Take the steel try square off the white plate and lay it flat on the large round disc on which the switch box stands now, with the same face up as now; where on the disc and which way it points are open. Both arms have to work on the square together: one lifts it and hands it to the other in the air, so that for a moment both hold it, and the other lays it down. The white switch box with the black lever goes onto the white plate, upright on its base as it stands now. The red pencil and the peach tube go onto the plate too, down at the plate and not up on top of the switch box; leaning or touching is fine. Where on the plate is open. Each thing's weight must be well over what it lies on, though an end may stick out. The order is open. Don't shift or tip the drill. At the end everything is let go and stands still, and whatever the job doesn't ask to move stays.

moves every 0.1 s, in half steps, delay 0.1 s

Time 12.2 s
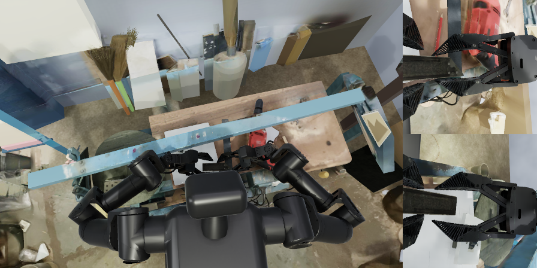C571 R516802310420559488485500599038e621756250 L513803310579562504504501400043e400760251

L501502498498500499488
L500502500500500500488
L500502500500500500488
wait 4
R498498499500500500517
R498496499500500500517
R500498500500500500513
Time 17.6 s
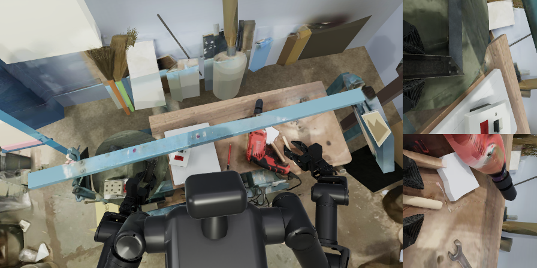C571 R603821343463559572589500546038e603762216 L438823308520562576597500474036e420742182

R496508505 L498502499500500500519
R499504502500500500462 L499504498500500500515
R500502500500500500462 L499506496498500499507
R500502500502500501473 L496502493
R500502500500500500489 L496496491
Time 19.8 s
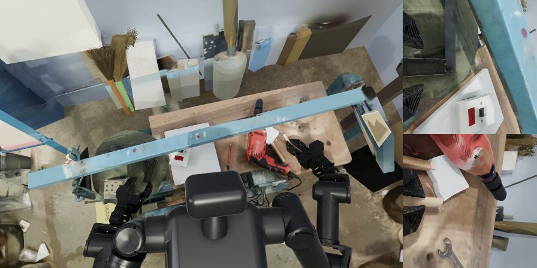C571 R602814344463559572589500546012e603761216 L435806298520562576597500474053e424725172

R450442507502504501490
R427422508
R400414507502502501490
R392416507
R378426505504500501490
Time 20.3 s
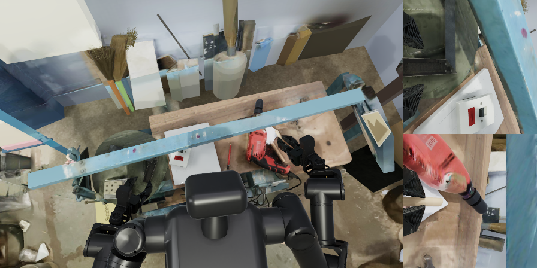C571 R586799344466560572591500542012e601763216 L435806298520562576597500474053e424725172

R376436504
R370450498
R368458496506496502490
R363476490503492503490
R360488487503490503490e470526539
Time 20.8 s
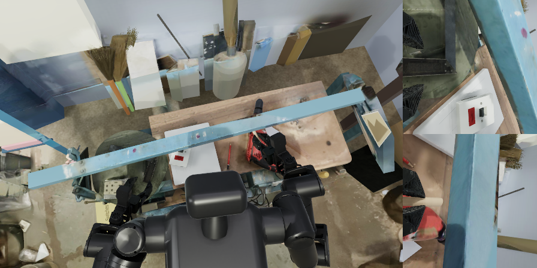C571 R556788343467560573591499542012e593771224 L435806298520562576597500474053e424725172

R362504481503488503490e482516528
R365518476501484502490
R373538472499482502490
R380546470499480502490
R388566464498478499490
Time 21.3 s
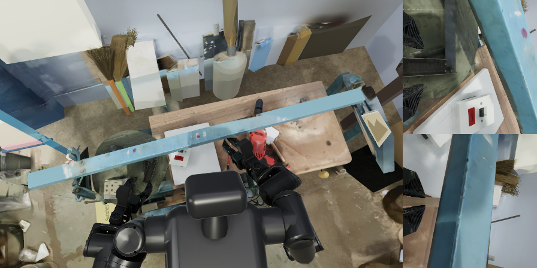C571 R523793338458558569585500552012e589774230 L435806298520562576597500474053e424725172

R396576464498476499490
R413588463498474499490e535492523
R427592465501474498490e532492526
R457578475499482496490
R477556485499490498490
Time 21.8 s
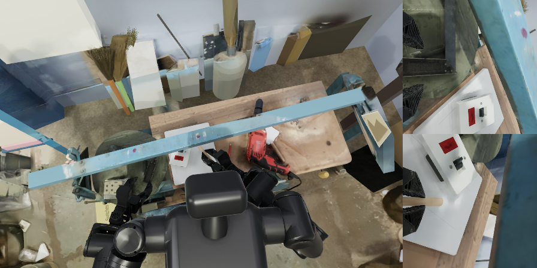C571 R500812329445559559573500568012e595773233 L435806298520562576597500474053e424725172

R492526500
R498516499
R499502504
hold
hold
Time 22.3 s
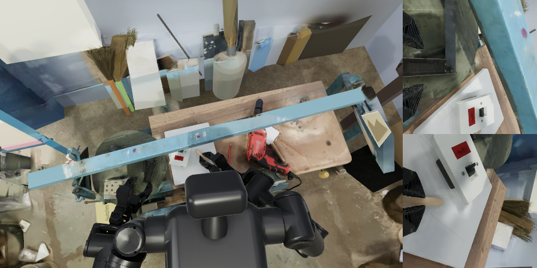C571 R498818328443559557571500570012e595772234 L435806298520562576597500474053e424725172

hold
R499498502500500500516
R499498502500500500516
R499498502500500500513
R500498500500500500505
R501494498
R503492497
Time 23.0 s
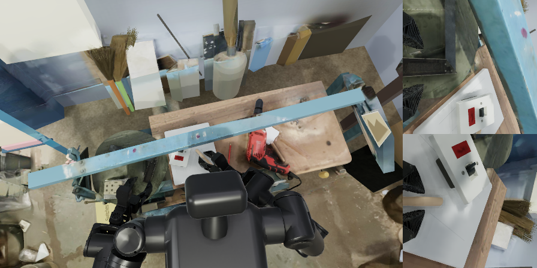C571 R499818328443559557571500570025e596772234 L435806298520562576597500474053e424725172

R513480489500504500500
R524470482500508500500
R551466469500522500500
R576470459498534499500
R598492457496542501500
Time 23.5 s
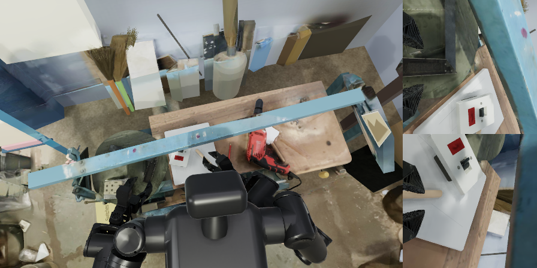C571 R506810325451558565579498562025e596769226 L435806298520562576597500474053e424725172

R612506465498548501500
R605534482496548501500
R590550499494544500500
R561546511496532499500
R534532514498520501500
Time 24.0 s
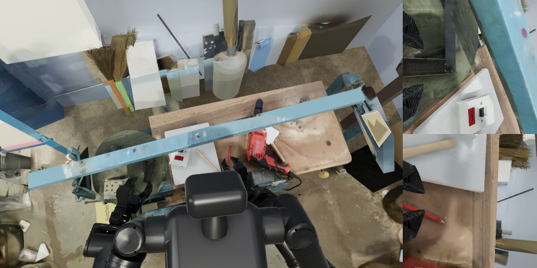C571 R530814323478558578596499527025e593759205 L435806298520562576597500474053e424725172

R514516508498510501500
R505504504
hold
hold
hold
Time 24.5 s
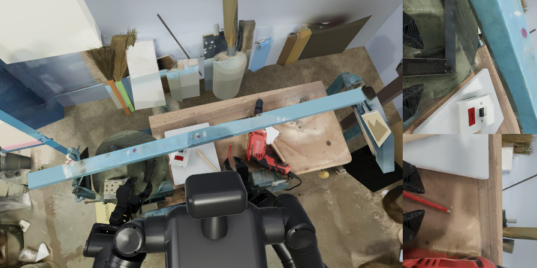C571 R533817324483559579598500521025e589761204 L435806298520562576597500474053e424725172

R500502506
R499506512
R496512522
R494516529e505524535
R495516526e511520534
R496516520
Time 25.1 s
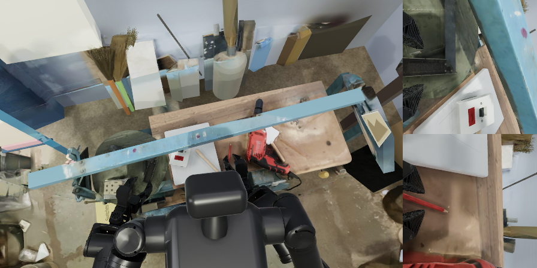C571 R533819329484559579598501520025e588764207 L435806298520562576597500474053e424725172

R495514509
R496510505
R498506501500500500475
R498504499500500500475e517500513
R498502499500500500483e518500511
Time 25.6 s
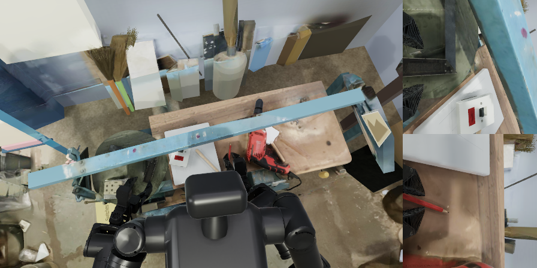C571 R532822331484559579598500520013e589765211 L435806298520562576597500474053e424725172

R500502500501498498494
R499502498500500500494
R499502498500500500494
R501498498
R501492498
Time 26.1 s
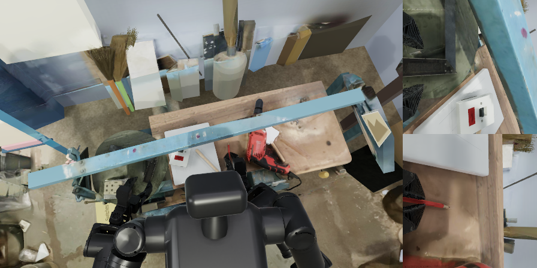C571 R532822331484559579598500520008e591765212 L435806298520562576597500474053e424725172

R501474498
R500458500
R499460502
R502470501e513498506
R502484501e513498506
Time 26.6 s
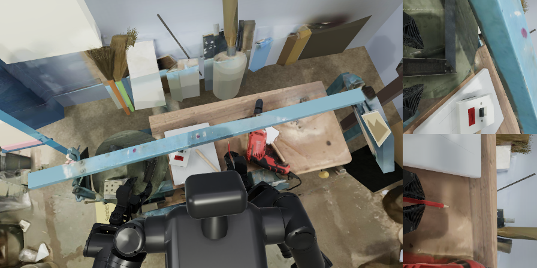C571 R532815331484559579598500520007e591765212 L435806298520562576597500474053e424725172

R501492502
R499496502
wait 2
R483498508500492500494
R466498515500484500494
R433496531502472501494
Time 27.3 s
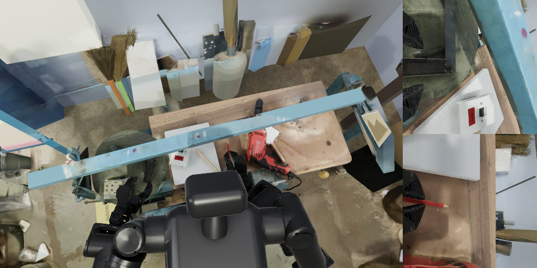C571 R530814331481559578597500524007e593766216 L435806298520562576597500474053e424725172

R405498541502462501494
R398496550502460499494
R406496552504460499494
R437502538504474501494
R470514525502486499494e495508538
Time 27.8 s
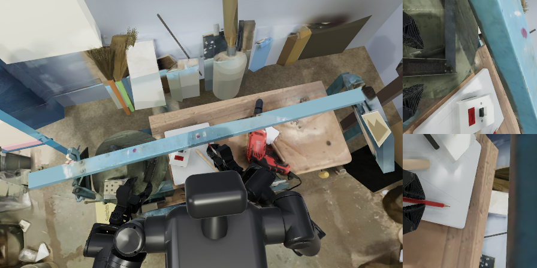C571 R508815340457559568585501553007e593774235 L435806298520562576597500474053e424725172

R485516508500494500494
R497508503
hold
hold
hold
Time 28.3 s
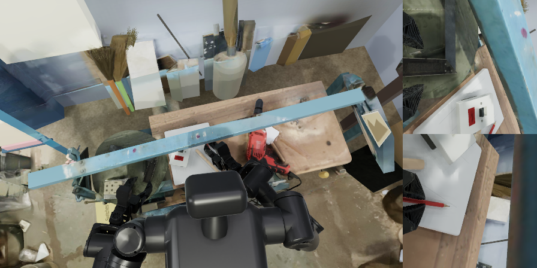C571 R505817342454559567582500557007e592775240 L435806298520562576597500474053e424725172

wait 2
R498502499500500500515
R498500499500500500515
R498498499500500500512
R500498500500500500505
R501494498
R503490497
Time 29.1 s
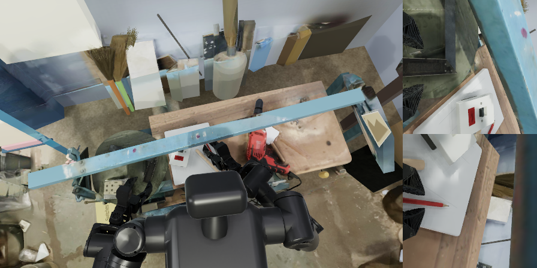C571 R505817342454559567582500557020e592775240 L435806298520562576597500474053e424725172

R514474494
R526460491
R551444498
R568438501
R581436509
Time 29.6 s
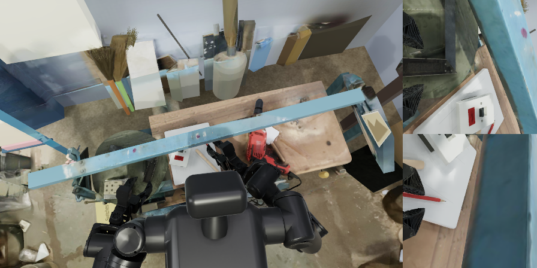C571 R511808340454559566582501557020e595773238 L435806298520562576597500474053e424725172

R583438509
R564454510
R543470508
R520486502
R510494501
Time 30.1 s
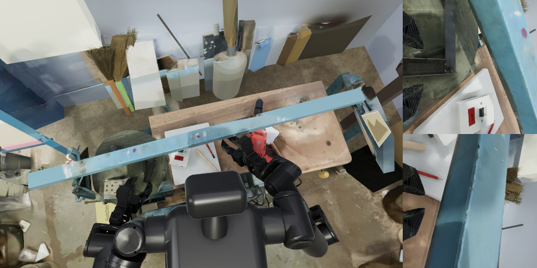C571 R526796342454559567582500557020e602770236 L435806298520562576597500474053e424725172

hold
hold
hold
hold
hold
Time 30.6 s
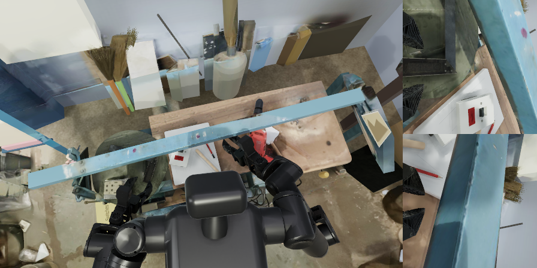C571 R526796342454559567583500556020e602769236 L435806298520562576597500474053e424725172

hold
hold
hold
hold
hold
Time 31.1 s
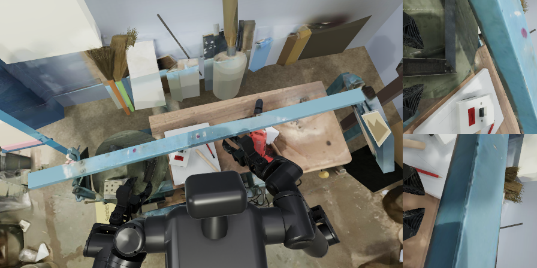C571 R526796342454559567583500557020e602769236 L435806298520562576597500474053e424725172

hold
hold
hold
hold
hold
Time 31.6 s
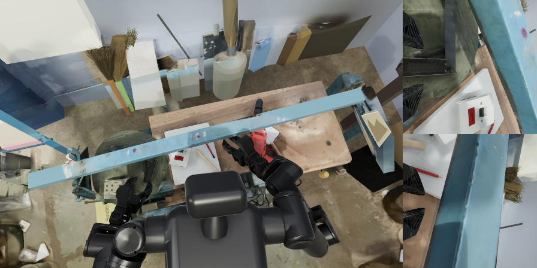C571 R526796342454559567583500557020e602769236 L435806298520562576597500474053e424725172

done
